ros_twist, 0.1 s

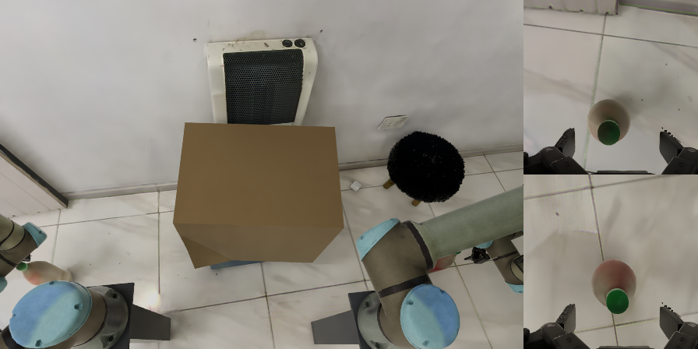R 298 -883 369, 0 0 -100, 100 0 0, 87. L 206 826 368, 17 4 -98, 29 -96 1, 87. Camera -50 14 1567, 48 -6 -88, 1 -100 7

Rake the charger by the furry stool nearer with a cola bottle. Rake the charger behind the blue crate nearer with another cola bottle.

right_twist: {linear: {x: 0.005, y: -0.004, z: -0.115}, angular: {x: 0.00, y: 0.00, z: 0.00}}
right_gripper: {position: 0.058}
left_twist: {linear: {x: -0.011, y: 0.044, z: -0.104}, angular: {x: 0.00, y: 0.00, z: 0.00}}
left_gripper: {position: 0.085}
